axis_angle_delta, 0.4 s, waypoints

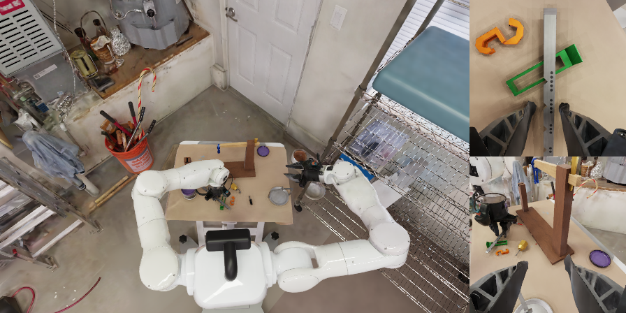R 431 -271 237, 38 76 -53, 89 -45 -1, 39. L 391 63 21, -9 4 -100, -75 65 10, 32. Camera -99 3 1283, 50 -3 -86, -3 -100 2

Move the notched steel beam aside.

right position: 0.0 0.0 0.0; gripper: 4.0
left position: 0.0 0.0 -0.5; rotation: -0.28 -0.58 -0.76 0.1; gripper: 3.1
